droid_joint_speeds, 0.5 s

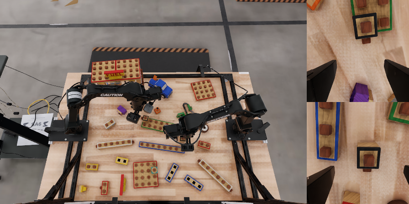R joints 10 104 69 -55 0 10, -53 -150 65, 0 -1 -100, 100 0 0, 80. L joints 14 114 88 -64 1 35, 85 100 88, -2 1 -100, -93 36 2, 55. Camera -296 6 1050, 42 1 -91, 0 -100 -1

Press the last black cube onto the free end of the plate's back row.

[-0.01, 0.09, -0.07, 0.18, 0.00, 0.02, 0.40, 0.00, 0.00, 0.00, 0.00, 0.00, 0.00, 0.30]
